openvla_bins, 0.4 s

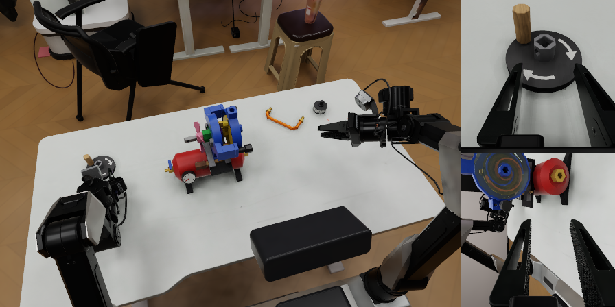R 245 -58 790, -88 0 47, 43 37 82, 34. L -383 62 893, -39 -58 71, 91 -33 24, 44. Camera 805, 0 -57 -82

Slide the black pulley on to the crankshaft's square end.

128 128 128 128 128 128 91 123 121 137 128 127 126 120
